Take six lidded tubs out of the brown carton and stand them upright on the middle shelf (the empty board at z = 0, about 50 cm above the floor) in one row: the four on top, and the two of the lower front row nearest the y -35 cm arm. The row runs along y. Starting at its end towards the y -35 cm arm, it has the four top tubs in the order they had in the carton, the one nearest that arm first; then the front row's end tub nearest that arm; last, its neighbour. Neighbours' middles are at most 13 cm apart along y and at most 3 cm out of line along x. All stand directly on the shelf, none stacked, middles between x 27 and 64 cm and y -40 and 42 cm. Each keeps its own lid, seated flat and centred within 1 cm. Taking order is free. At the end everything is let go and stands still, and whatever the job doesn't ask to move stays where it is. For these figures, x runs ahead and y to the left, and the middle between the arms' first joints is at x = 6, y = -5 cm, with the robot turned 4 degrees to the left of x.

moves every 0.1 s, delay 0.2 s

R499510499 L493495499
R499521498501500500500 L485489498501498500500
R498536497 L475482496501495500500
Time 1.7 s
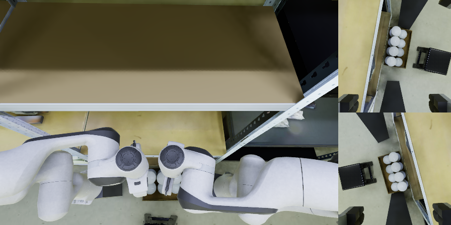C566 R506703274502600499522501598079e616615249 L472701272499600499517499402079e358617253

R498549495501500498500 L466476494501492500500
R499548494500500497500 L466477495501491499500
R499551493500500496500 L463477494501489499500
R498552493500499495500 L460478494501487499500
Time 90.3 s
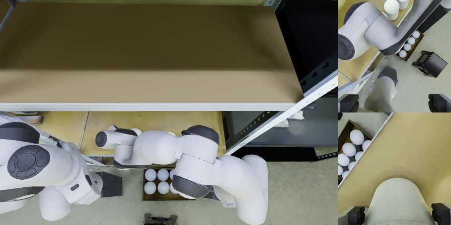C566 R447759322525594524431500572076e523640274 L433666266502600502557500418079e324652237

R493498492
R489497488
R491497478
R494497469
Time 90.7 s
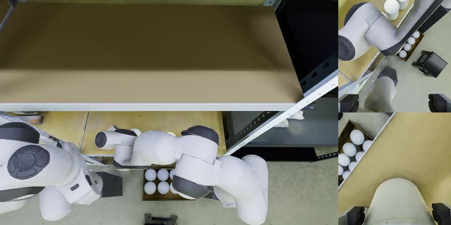C566 R446759321525594524430500572077e523640273 L433666266502600502557500418079e324652237

R502501460499501500500
R510504455
R516506455
R522507456499500500500
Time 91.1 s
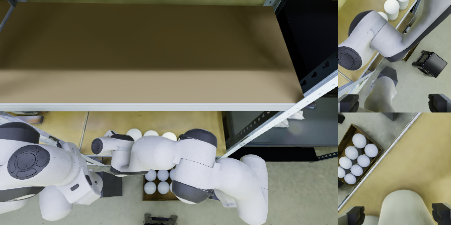C566 R444760312526593525431500572077e522640270 L433666266502600502557500418079e324652237

R525507456500500500500
R526507456
R522504465
R523507467499499503500
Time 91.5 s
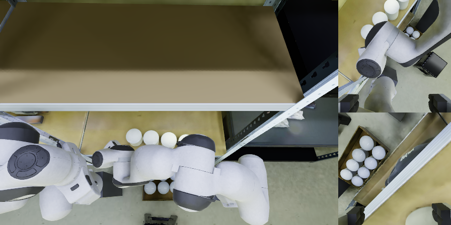C566 R448765299529592526432501573077e521640265 L433666266502600502557500418079e324652237

R526510469499499503500
R529515467499499502500
R525511472
R527515475
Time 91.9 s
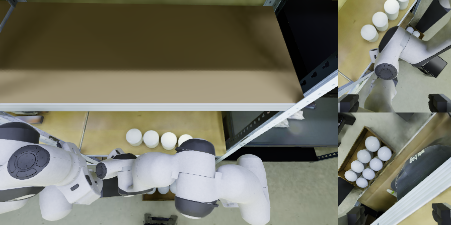C566 R453769291530592527431501573077e521639262 L433666266502600502557500418079e324652237

R528520478499499503500
R531526479500499502500
R526522482
R526526486499501502500
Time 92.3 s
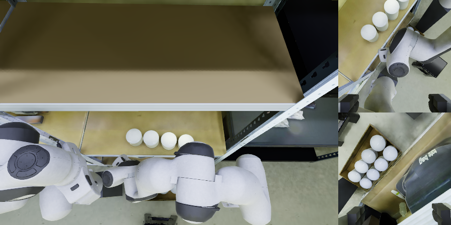C566 R460775284531591528431501573077e521639260 L433666266502600502557500418079e324652237

R527530490499503502500
R530535493499505502500
R524529495499504502500
R525530495500509502500
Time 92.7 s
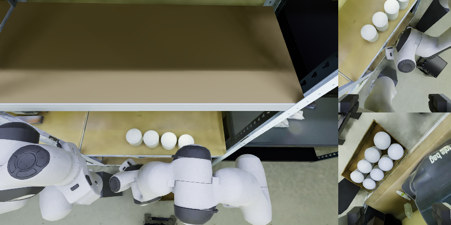C566 R468784280533590528434501575077e519642258 L433666266502600502557500418079e324652237

R525531495500514502500
R523528494500515503500
R526532493499518502500
R528535491499520502500
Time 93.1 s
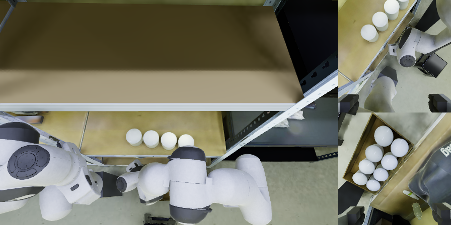C566 R475793279536590526442500581077e516646258 L433666266502600502557500418079e324652237

R525531492499519502500
R527533491498520502500
R528534490498521502500
R525530490498519502500
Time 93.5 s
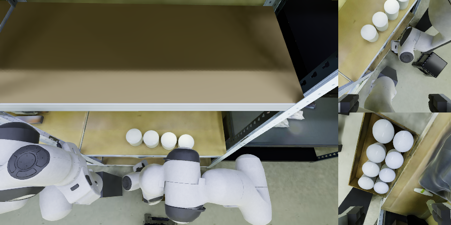C566 R483803277542589521457499590077e512652258 L433666266502600502557500418079e324652237

R527532489498520502500
R528533487497522503500
R524530487497520503500
R526531486497520503500
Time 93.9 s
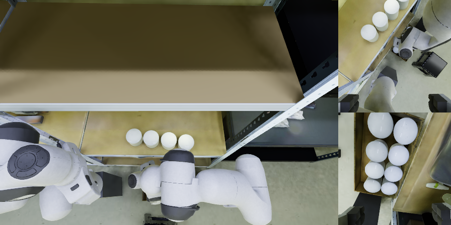C566 R490811276545588515472498596077e510658259 L433666266502600502557500418079e324652237

R527533486497519502500
R527533485497518502500
R528535484497514502500
R529536484497509502500
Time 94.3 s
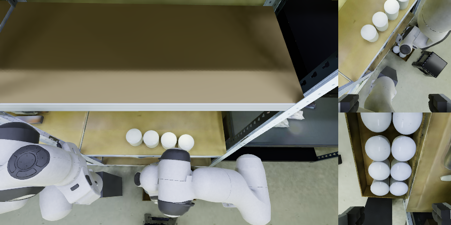C566 R500822273548587507492497600077e507666261 L433666266502600502557500418079e324652237

R529537483497506502500
R521529485497504503500
R520530485497504503500
R520531485497503502500
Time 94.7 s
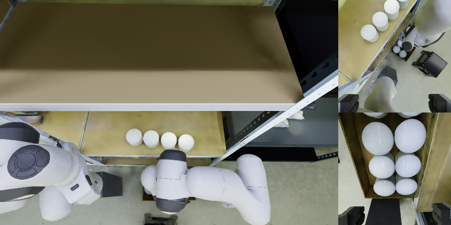C566 R510832270550586504497498600077e505675262 L433666266502600502557500418079e324652237

R522534485498503502500
R517529486498503502500
R518531486498503503500
R519533485498503503500
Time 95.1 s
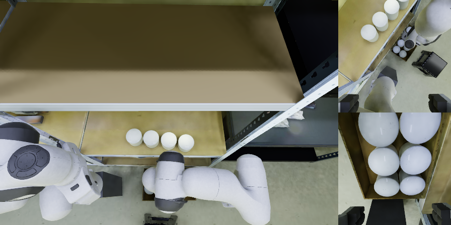C566 R517840267552586503498498600077e503683262 L433666266502600502557500418079e324652237

R521535484499502503500
R517530485499502503500
R515528485499502503500
R511525486499502503500
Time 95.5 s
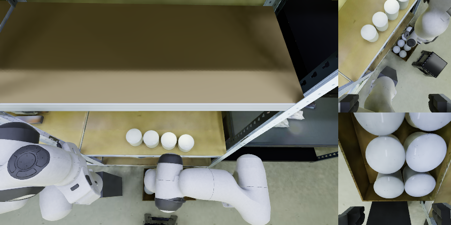C566 R525849265552585502498499600077e503692261 L433666266502600502558500418079e324652237

R509521487499502504500
R506518488499502504500
R505515489499502504500
R502512489499502504500
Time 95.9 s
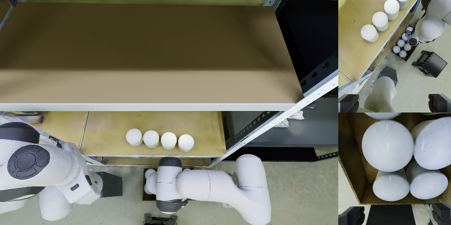C566 R530855263553585502498499600077e504700260 L433666266502600502558500418079e324652237

R501510490498502504500
R500509490498502504500
R500509490499503504500
R500509490499503504500
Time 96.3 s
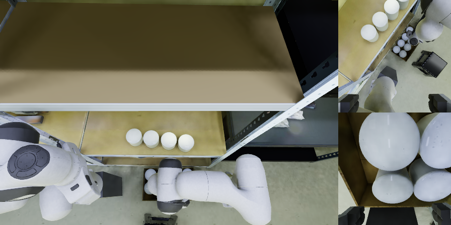C566 R532858262553585502498499600077e504703259 L433666266502600502558500418079e324652237

R499507491499502504500
R497505491499502504500
R495503492499502504500
R494501492499502504500
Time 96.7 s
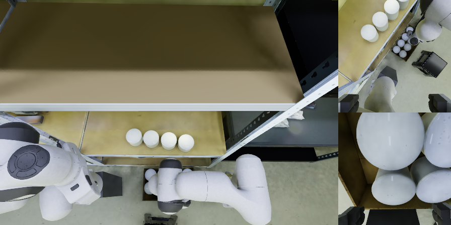C566 R534860261553585502498499600077e504705259 L433666266502600502558500418079e324652237

R494500492499502504500
R494500492499502504500
R496499493499502503500
R498499495
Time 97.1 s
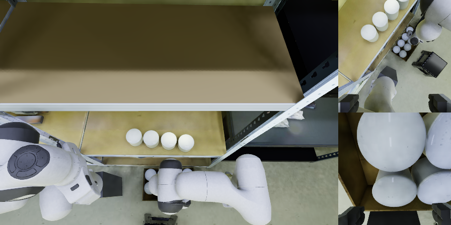C566 R533861261552586502499499600077e504706258 L433666266502600502558500418079e324652237

R500499498
R501498500
R502498501
R502498501
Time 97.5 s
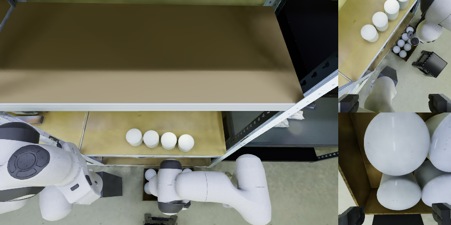C566 R532861259550587501500499600077e504706258 L433666266502600502558500418079e324652237

R501498501
hold
hold
hold
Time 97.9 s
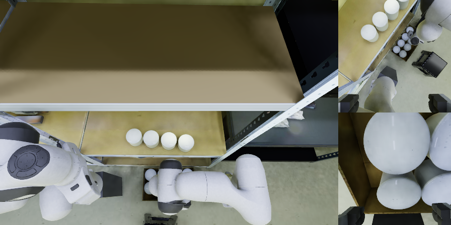C566 R533861259550587501500499600077e504706258 L433666266502600502558500418079e324652237

hold
hold
hold
hold
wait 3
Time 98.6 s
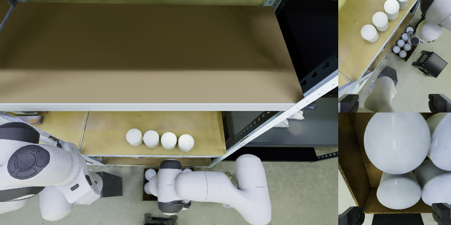C566 R532861259550587501500499600077e504706258 L433666266502600502558500418079e324652237

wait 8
R500500500500500500488
R500500500500500500488
hold
R500500500500500500508
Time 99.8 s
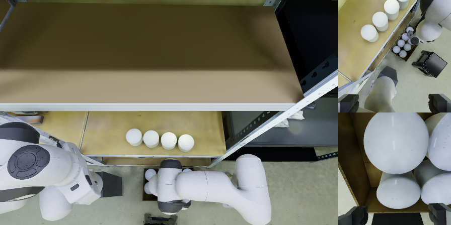C566 R532860259550587500500499600063e504706258 L433666266502600502558500418079e324652237

hold
hold
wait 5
R500515500499497500514
R500529500499494500514
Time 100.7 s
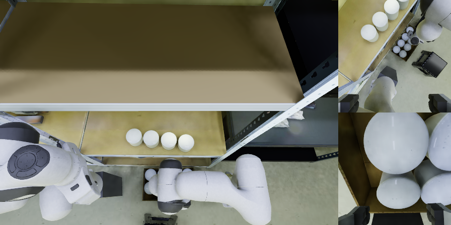C566 R532860259550587500500499600065e504706258 L433666266502600502558500418079e324652237

R500540501500492500508
R501547501500493499500
R502547500501495499500
R501543501501496499500
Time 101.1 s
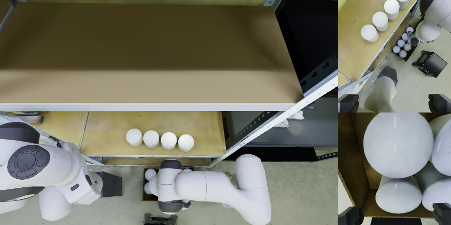C566 R532864259549587501497501600079e505709258 L433666266502600502558500418079e324652237

R500538501502496499500
R499531501502496499500
R501524501502497499500
R503519501502497500500
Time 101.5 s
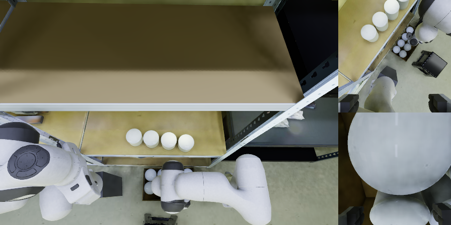C566 R533873259550587501496501600078e508717258 L433666266502600502558500418079e324652237

R505515501502497500500
R505513502502497500500
R504511502502497500500
R503511502502497500500
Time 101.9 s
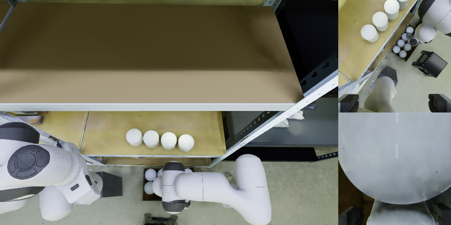C566 R534875259550587501495501600078e508720258 L433666266502600502558500418079e324652237

R503510501501497500500
R503510501501497500500
R503510501501497500500
R504510501501497501500
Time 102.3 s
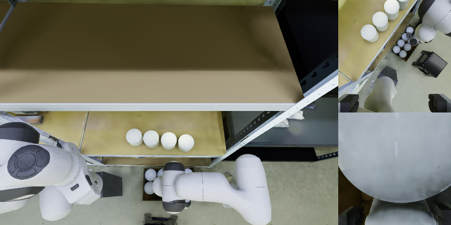C566 R535876259550586501495501600078e509720258 L433666266502600502558500418079e324652237

R504510501501497501500
R503509501
R503509500
R503509499
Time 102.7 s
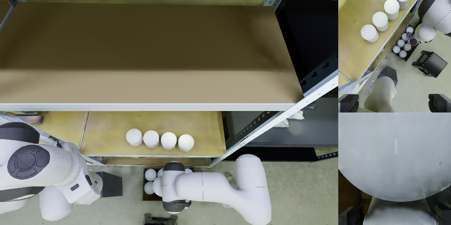C566 R535876260551586502494501600078e509721258 L433666266502600502558500418079e324652237

R502509499
R502509498
R502509498
R502509498
R502509498
R502509499
R502509499
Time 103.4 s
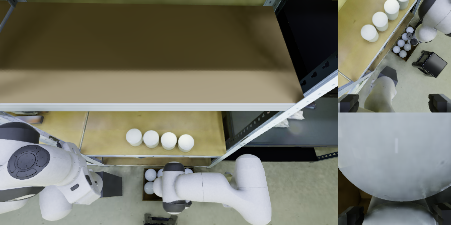C566 R536876260551586502493501600078e509721257 L433666266502600502558500418079e324652237

R502509499
R502509499
R502509499
R499503499
R495498500
R492500499
R490501499
R490501499
R490504499
R491506499
R492508499
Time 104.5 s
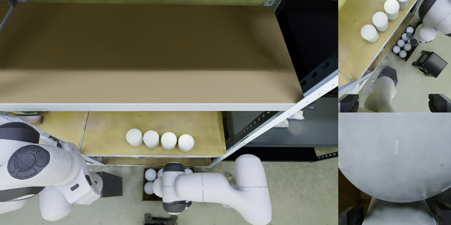C566 R535876260550586503493501600078e509721257 L433666266502600502558500418079e324652237

R493509499
R497508499
R499507499
R500505499
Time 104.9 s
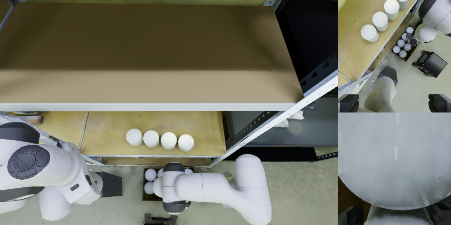C566 R533877260549587503493501600078e509721257 L433666266502600502558500418079e324652237

R499504499
R499504499
R498503499
R499503499
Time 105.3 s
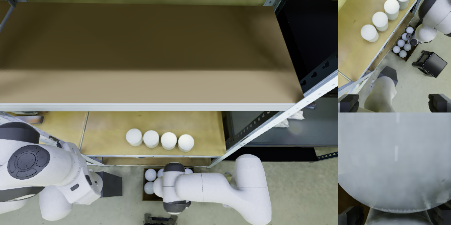C566 R533878260549587503493501600078e509722257 L433666266502600502558500418079e324652237

R500502499
hold
hold
hold
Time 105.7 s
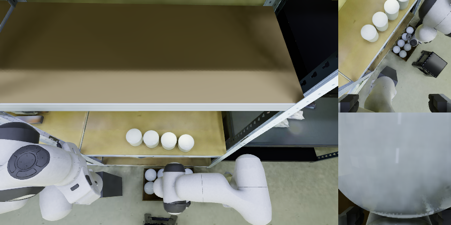C566 R533879259549587503492501600078e510723257 L433666266502600502558500418079e324652237

hold
hold
hold
R502499501
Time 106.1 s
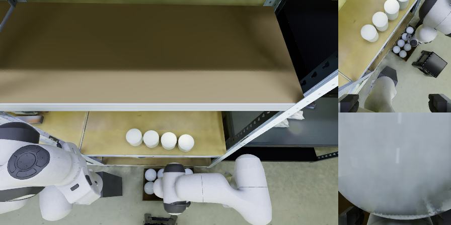C566 R533879259550587503492500600078e510723256 L433666266502600502558500418079e324652237

R503499500
R505499500
R506499499
R506498499
R506498498
R505497498
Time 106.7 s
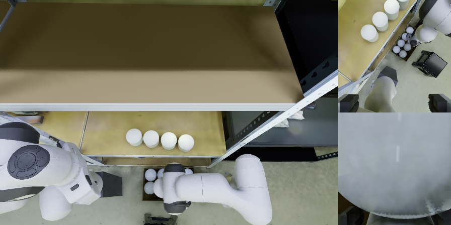C566 R534879259550587503493500600078e510723256 L433666266502600502558500418079e324652237

R505497498
R505497498
R505497499
R505497499
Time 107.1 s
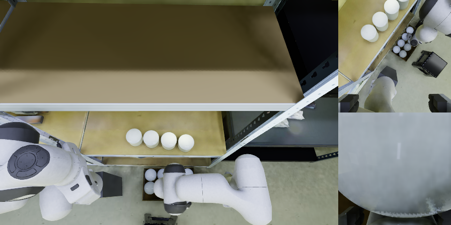C566 R535879259550586504493500600078e510724256 L433666266502600502558500418079e324652237

R505496499
R505496499
R505496499
R504496499
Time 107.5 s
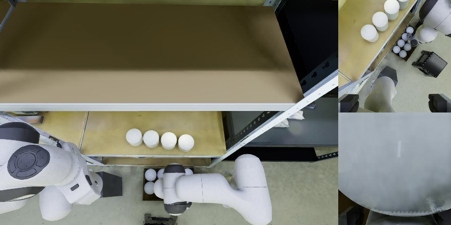C566 R535879259551586504492500600078e510724256 L433666266502600502558500418079e324652237

R504496499
R503497499
R503497499
R503497499
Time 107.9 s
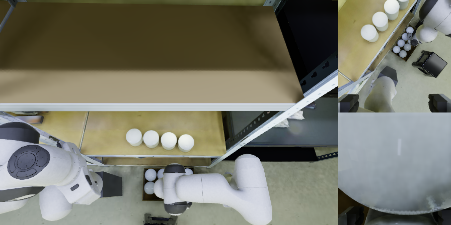C566 R536879259551586504492500600078e510724256 L433666266502600502558500418079e324652237

R502497499
R501497500
R501497500
R501497500
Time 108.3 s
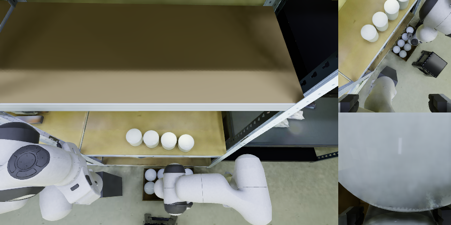C566 R536879259549587503492500600078e510724256 L433666266502600502558500418079e324652237

R501497500
R501497500500500499493
R502498500500500499493
R502499500500500499493
R501499500500500499504
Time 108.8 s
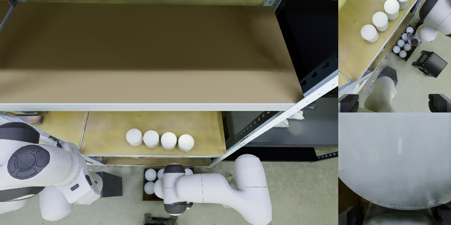C566 R536878259549587503493500600078e510723256 L433666266502600502558500418079e324652237

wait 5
R500494497500500499490
R498487494
R497472492
R496459491
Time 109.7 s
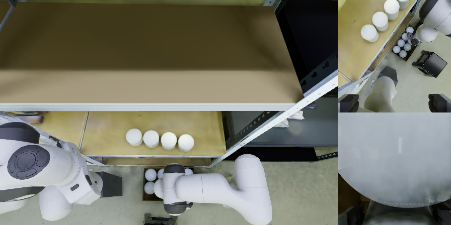C566 R537878259549587503492500600077e509722256 L433666266502600502558500418079e324652237

R495441492
R492427494
R484420503
R476417512500501503490
